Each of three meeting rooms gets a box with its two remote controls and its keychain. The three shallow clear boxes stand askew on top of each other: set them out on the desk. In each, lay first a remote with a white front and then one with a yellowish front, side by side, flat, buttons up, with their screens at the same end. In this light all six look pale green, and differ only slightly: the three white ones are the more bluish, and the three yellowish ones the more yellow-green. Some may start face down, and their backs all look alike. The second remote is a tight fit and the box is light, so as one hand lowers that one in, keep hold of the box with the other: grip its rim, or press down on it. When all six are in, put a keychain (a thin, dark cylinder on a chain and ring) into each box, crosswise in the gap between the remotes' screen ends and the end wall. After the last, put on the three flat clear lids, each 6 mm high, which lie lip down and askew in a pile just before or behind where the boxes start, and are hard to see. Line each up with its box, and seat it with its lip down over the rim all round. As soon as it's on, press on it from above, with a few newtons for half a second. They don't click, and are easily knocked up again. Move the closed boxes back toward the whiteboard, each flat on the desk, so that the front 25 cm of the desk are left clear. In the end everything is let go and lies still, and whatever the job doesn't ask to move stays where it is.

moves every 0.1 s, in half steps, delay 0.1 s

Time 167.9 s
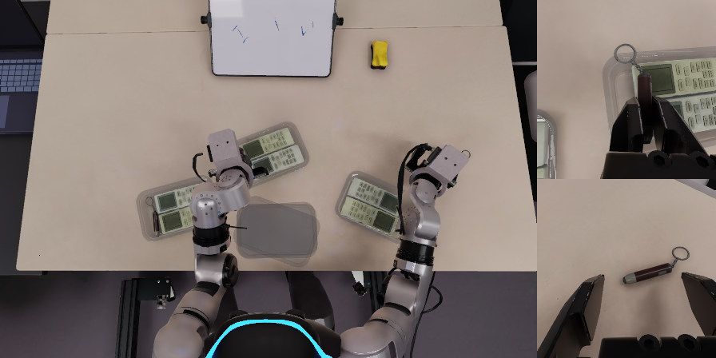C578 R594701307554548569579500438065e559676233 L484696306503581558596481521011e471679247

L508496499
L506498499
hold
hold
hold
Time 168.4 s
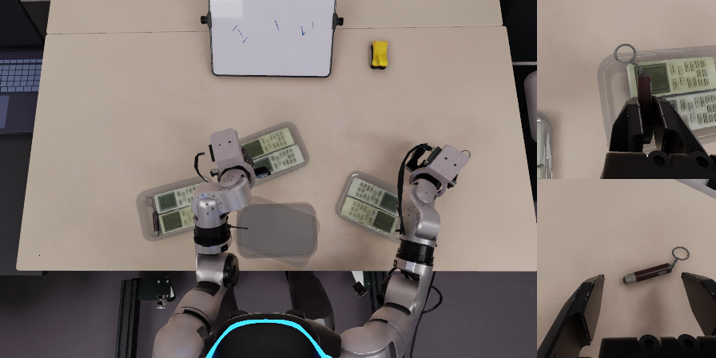C578 R594701307554548569579500438065e559676233 L485695306504581558596481520011e472679247

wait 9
L497512493499502513490
L494522485496504526490
L492520486496502526490
L491520489496500521490
L491524489495500518490
L491526489496500517490
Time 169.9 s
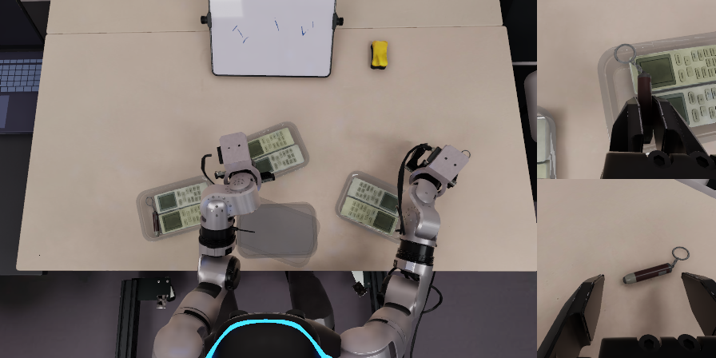C578 R594701307554548569579500438065e559676233 L485698304496582557598492517011e473679246

L492522491497500514490
L491520495498500510490
L492520497
L492522497
L492520497
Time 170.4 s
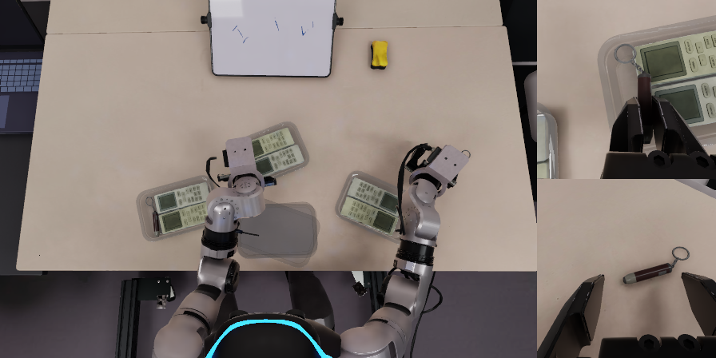C578 R594701307554548569579500438065e559676233 L485702303492582556599499515011e472680245

L491512500
L491508500
L492508497
L492506497
L490506498
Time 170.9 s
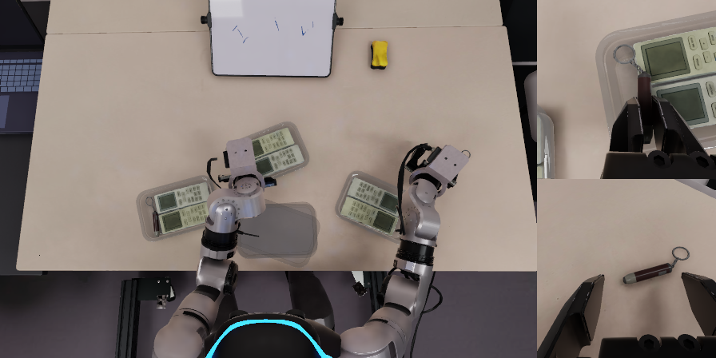C578 R594701307554548569579500438065e559676233 L485703302492582556599499515011e472681244

L493502499
L494502501
L496502500
hold
hold
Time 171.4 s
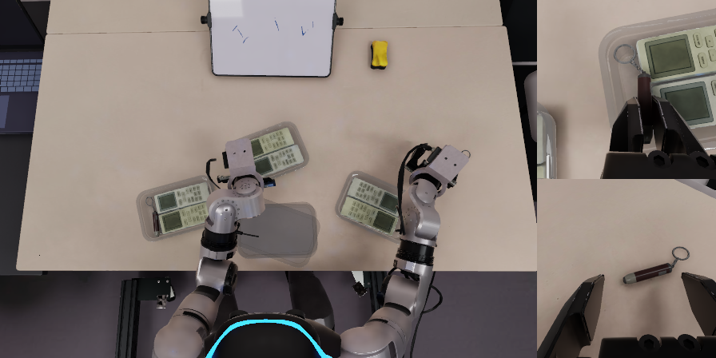C578 R594701307554548569579500438065e559676233 L484704302491583556599500516011e471681244

hold
hold
L500500500500500500514
L500500500500500500507
hold
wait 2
